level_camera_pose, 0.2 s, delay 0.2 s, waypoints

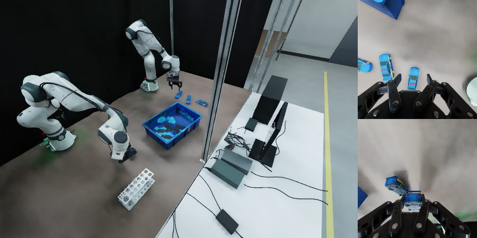R -411 927 678, -31 88 37, -76 1 -65, 49. L -33 895 1482, 0 100 -2, -96 1 28, 78. Camera 1020, 0 67 75, 100 0 0
R397732419469588537424501435049 L492724620500600498404501528078

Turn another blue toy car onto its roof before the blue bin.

R403742412462588527441500419009 L500733636500600500409500542078
